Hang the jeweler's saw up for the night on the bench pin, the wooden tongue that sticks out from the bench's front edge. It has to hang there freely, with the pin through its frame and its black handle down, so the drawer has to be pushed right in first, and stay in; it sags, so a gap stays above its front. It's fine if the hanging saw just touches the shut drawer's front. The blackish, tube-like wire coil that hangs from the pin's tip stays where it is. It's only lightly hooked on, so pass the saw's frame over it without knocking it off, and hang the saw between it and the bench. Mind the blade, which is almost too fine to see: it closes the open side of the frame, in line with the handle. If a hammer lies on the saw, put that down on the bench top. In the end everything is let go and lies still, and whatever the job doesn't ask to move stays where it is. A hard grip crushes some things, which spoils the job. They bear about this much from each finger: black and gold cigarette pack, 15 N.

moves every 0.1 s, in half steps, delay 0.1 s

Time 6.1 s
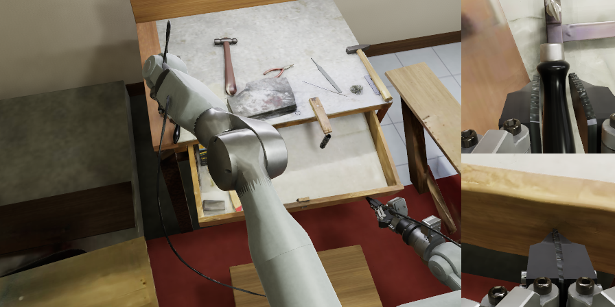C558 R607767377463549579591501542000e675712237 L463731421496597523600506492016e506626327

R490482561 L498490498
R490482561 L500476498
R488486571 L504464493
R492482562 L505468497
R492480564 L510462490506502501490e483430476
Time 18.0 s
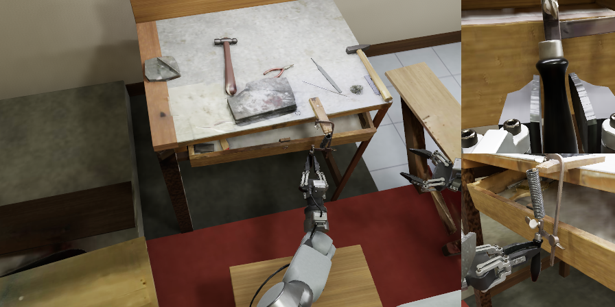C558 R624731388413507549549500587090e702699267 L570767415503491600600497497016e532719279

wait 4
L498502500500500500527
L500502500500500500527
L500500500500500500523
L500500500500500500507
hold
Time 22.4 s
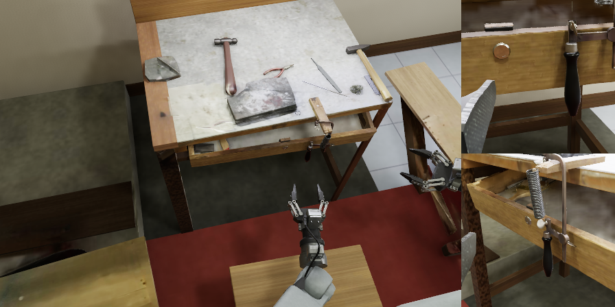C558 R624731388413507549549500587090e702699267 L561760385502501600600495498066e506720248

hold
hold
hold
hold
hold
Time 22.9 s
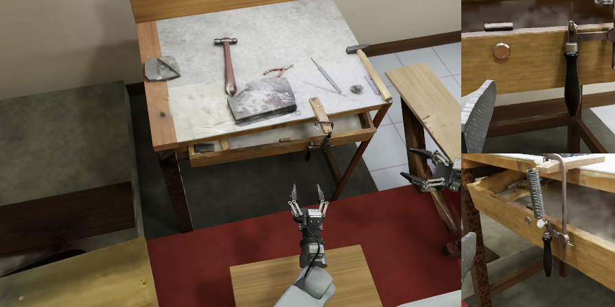C558 R624731388413507549549500587090e702699267 L561760385502501600600495498066e506720248

hold
hold
hold
hold
hold
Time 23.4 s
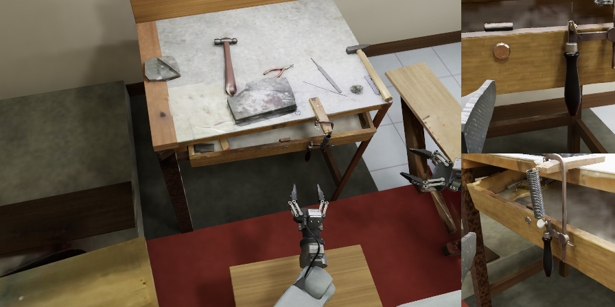C558 R624731388413507549549500587090e702699267 L561760385502501600600495498066e506720248

done
